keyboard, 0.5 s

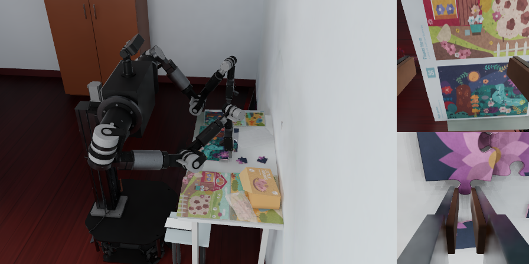R 174 1226 1571, 11 99 -2, 12 0 99, 9. L 192 1165 2018, -2 100 -1, -13 -1 -99, 74. Camera 1255, 0 56 83, 100 0 0

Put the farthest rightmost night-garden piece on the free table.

R> d75 f2 s83 l4 x5
